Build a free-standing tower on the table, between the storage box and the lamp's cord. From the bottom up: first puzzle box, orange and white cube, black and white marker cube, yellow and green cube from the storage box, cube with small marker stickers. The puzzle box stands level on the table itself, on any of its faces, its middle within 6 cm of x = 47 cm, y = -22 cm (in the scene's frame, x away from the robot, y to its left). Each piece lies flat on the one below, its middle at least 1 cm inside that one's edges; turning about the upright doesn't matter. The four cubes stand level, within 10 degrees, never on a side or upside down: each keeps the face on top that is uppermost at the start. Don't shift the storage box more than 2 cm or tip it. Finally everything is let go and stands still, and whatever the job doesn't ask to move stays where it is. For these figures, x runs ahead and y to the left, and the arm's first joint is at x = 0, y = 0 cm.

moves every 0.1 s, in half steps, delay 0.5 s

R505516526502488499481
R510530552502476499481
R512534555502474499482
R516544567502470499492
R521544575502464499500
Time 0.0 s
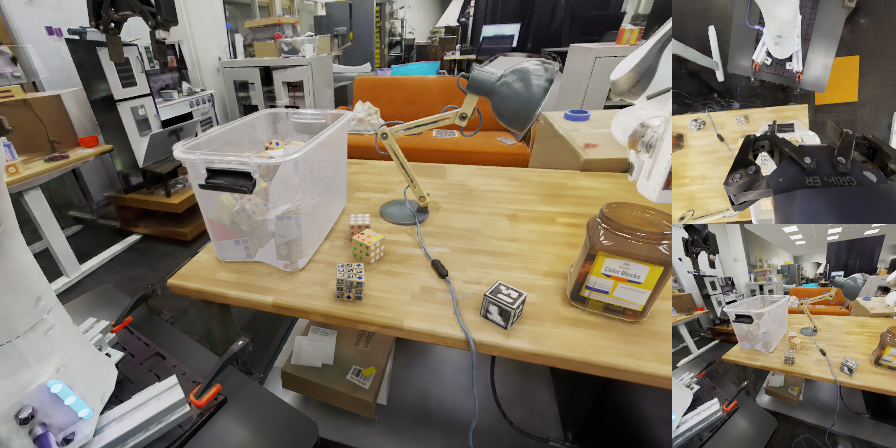C529 R424507392493598483407499537087e388436292

R523540577502464499500
R524540583501462497500
R525540587503460497500
R524536583504462499500
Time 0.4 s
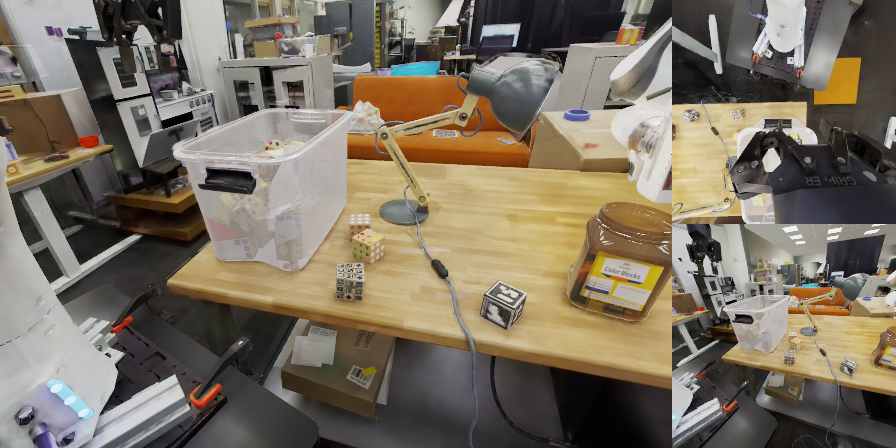C529 R424513399494599484403498526067e391434297

R522538585502462499500
R523538587502460499500
R524536585502462499500
R523540587502460499500
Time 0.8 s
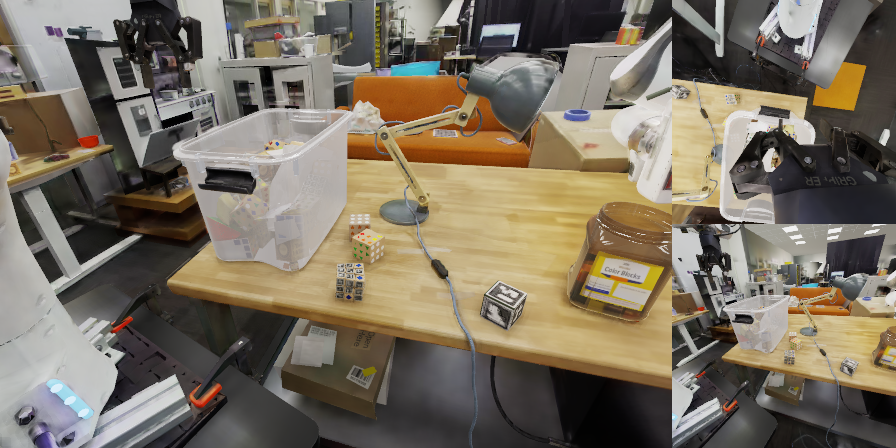C529 R427520410496599485400498508067e396432306

R524542591502460499500
R522538585504462499500
R523540587504462501500
R524542589503460501500
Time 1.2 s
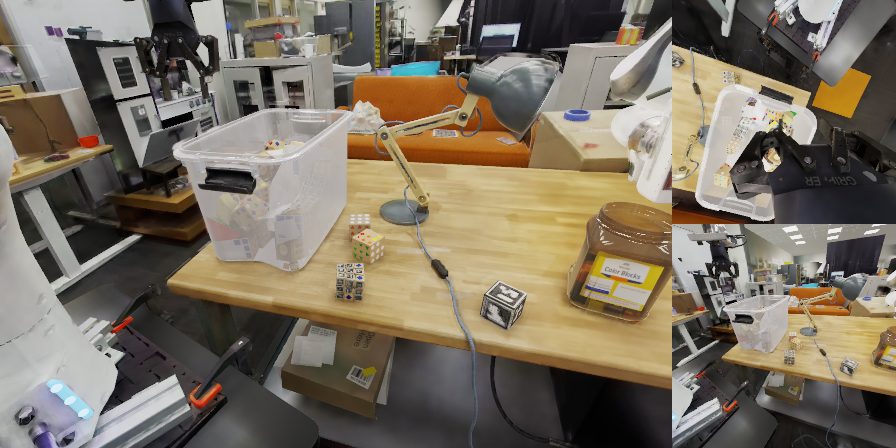C529 R429526421498599487401497490067e400431317

R524538585503462501500
R524540589502462499500
R525544593502460499500
R523542587502462499500
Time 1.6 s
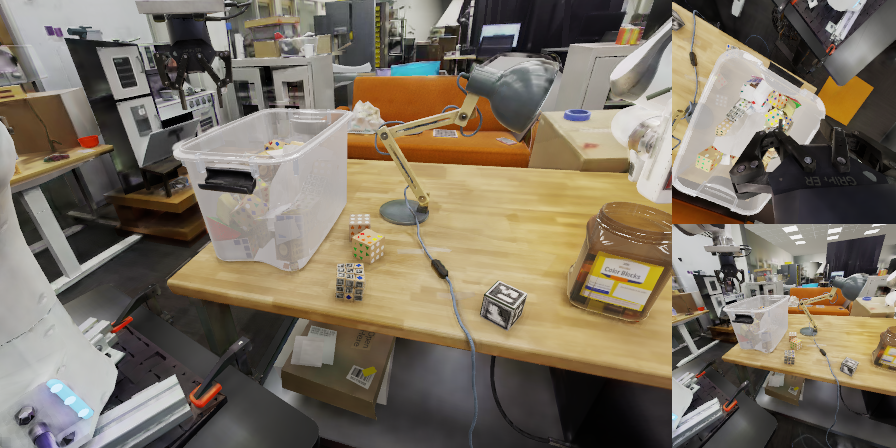C529 R431532431499599488403497475067e404432326

R522546590503460501500
R523548592503460501500
R522544585503462501500
R523548587503462501500
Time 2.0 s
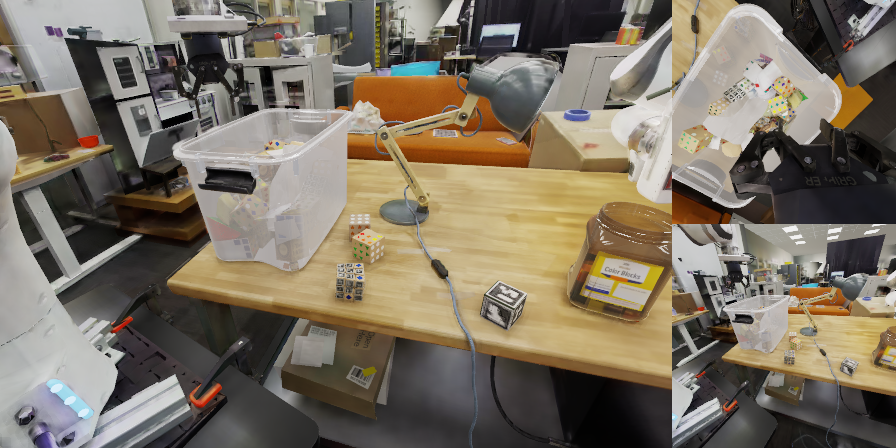C529 R434539443500599490410496456067e408434339

R522550585503462501500
R521548582503464501500
R519534563503472501500
R516532551503476501500
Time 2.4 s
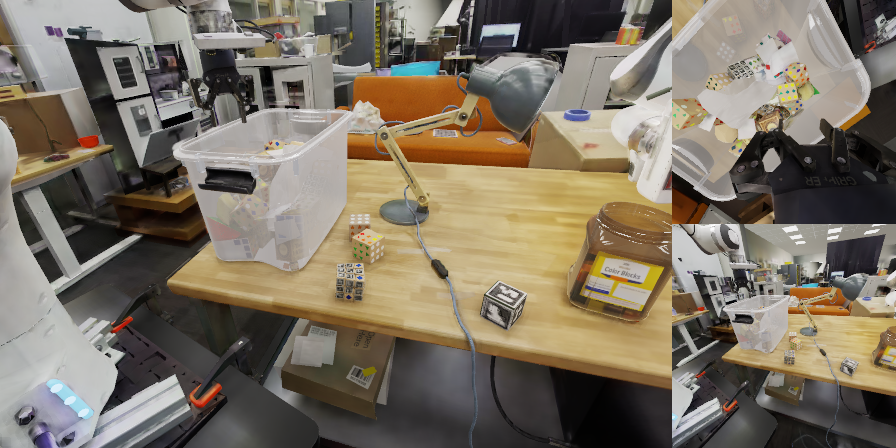C529 R436547454500600491420495440067e412439349

R516528543503478501500
R515526537504480499500
R514524533504482499500
R512520528502484499500
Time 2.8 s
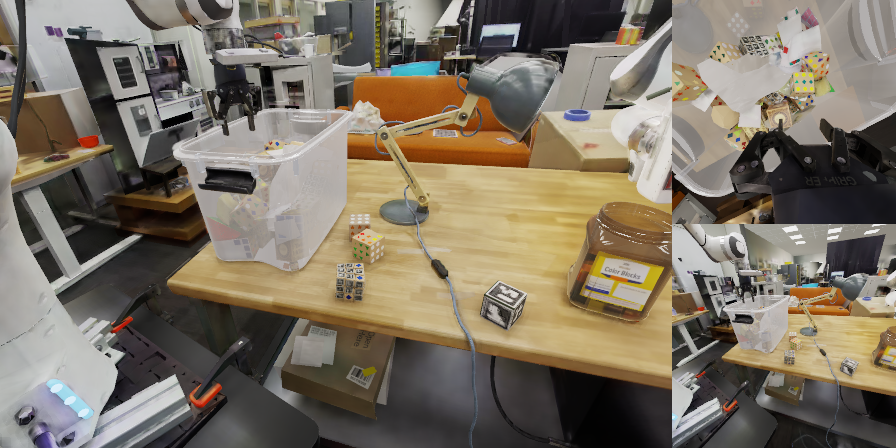C529 R437553463500600492429494430067e415443357

R511516526502486499500
R513514523502486499500
R513514523502488499500
R514514522502488499500
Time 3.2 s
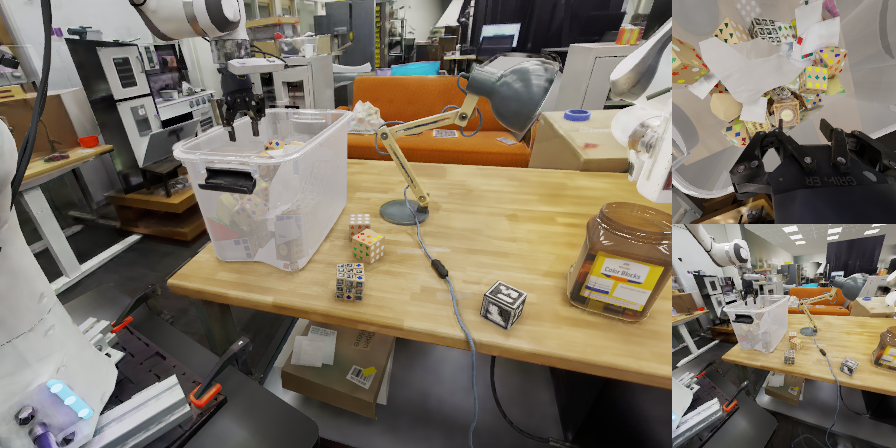C529 R438558467500600493436494423067e417447362

R514512521502490499500
R512506517502492499500
R511502513502494499500
R510498511
